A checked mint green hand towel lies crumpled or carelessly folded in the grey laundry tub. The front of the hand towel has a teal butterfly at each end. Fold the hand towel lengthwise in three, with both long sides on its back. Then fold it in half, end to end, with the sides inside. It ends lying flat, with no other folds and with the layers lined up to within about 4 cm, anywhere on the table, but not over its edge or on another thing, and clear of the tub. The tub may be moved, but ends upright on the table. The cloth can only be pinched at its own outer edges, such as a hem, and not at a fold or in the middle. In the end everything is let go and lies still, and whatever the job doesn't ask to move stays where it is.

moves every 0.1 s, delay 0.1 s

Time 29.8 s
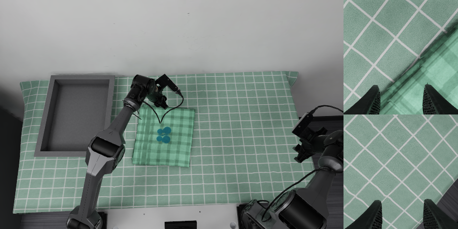C568 R614722312500597525567481572036 L483743368519596520568502426035

L477499494490486494500
L479498495491486494500
L485498496494490495500
L488499495495492496500
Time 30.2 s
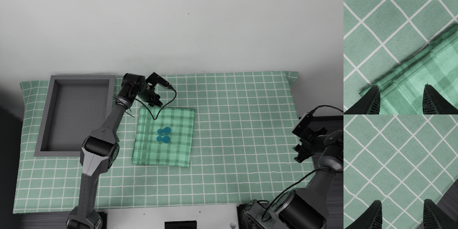C568 R614722312500597525567481572036 L476743367521596516578493438035

L489499495495493496500
L491498497496493496500
L491498499496493496500
L490498499497493496500
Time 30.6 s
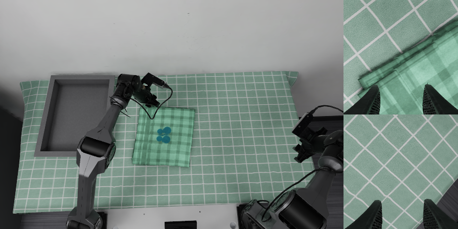C568 R614722312500597525567481572036 L473743365523596513582488444035

L490498499497493496500
L491498499497494497500
L495498500492474494500
L497498500486453491500
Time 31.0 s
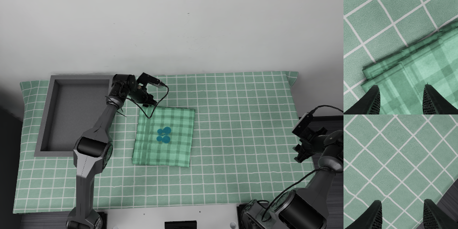C568 R614722312500597525567481572036 L471743365525596512587483453035

L499499500482438489500
L499499501480432489500
L499498502480431489500
L499498502480431489500
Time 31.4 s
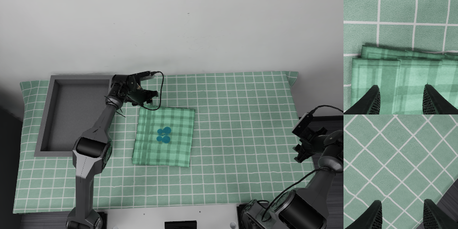C568 R614722312500597525567481572036 L471743364525596511592473527035

L499498502480431489500
L499498503481431490500
L498498503481431490500
L497498504481431490500
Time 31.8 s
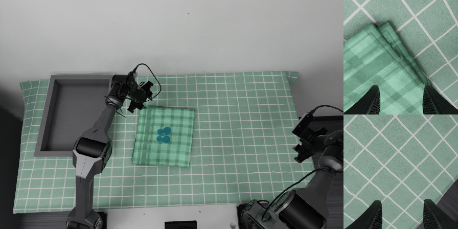C568 R614722312500597525567481572036 L471743363527596511541479589035

L497498504487454493500
L497498504494476497500
L497498503499493500500
L496500503
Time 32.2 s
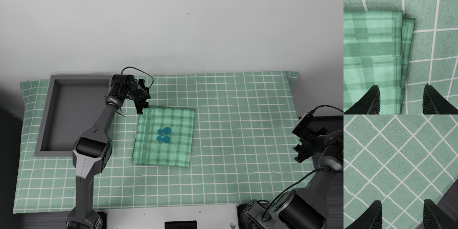C568 R614722312500597525567481572036 L472742363527596511501488599035

L496500503
L497499502
L497500502
L498501501
